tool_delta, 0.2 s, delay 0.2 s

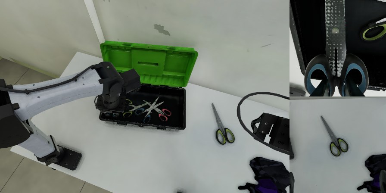R 345 403 87, 16 88 44, 94 0 -33, 98. L -138 602 210, -17 98 -5, 98 16 -9, 18. Camera 718, 0 91 42, 100 0 0

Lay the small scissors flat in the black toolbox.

L508502563503497489482
